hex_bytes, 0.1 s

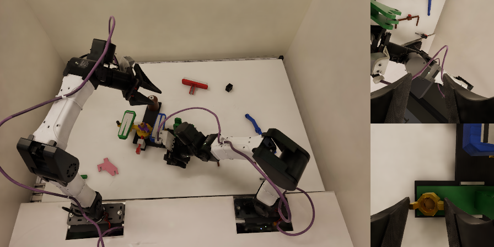R -55 898 370, -68 72 15, 16 -5 99, 49. L -109 623 471, 78 60 18, 52 -78 33, 46. Camera 945, -1 86 51, 100 1 0

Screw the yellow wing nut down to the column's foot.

8138057FE83C80477E95C800800800800800800706
